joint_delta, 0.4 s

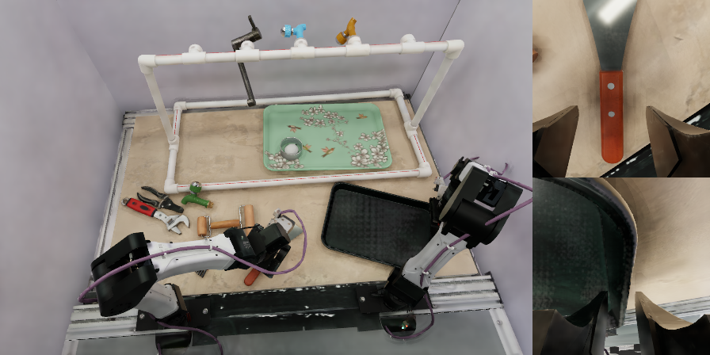R joints -39 106 64 -59 7 -19, 159 -480 24, -24 2 -97, -34 -94 6, 24. L joints -68 84 44 -27 -13 -24, 129 49 41, 35 -27 -90, -65 -76 -2, 64. Camera -155 42 971, 51 -2 -86, -7 -100 -2

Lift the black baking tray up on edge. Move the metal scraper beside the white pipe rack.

R500500500500500500499 L518540490560511521482
